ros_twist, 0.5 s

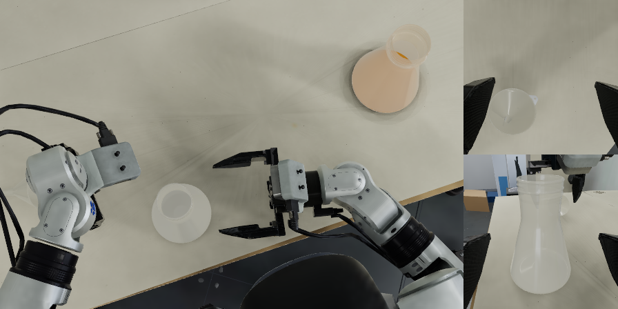R 222 14 94, 28 96 -1, 96 -28 -1, 83. L 309 192 66, 3 3 -100, -100 -2 -3, 83. Camera 93 55 933, 21 -9 -97, -37 -93 0

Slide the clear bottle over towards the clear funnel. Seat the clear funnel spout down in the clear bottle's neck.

right_twist: {linear: {x: 0.000, y: 0.000, z: -0.002}, angular: {x: 0.00, y: 0.01, z: 0.00}}
right_gripper: {position: 0.083}
left_twist: {linear: {x: 0.030, y: 0.052, z: 0.024}, angular: {x: 0.17, y: 0.03, z: -0.31}}
left_gripper: {position: 0.083}
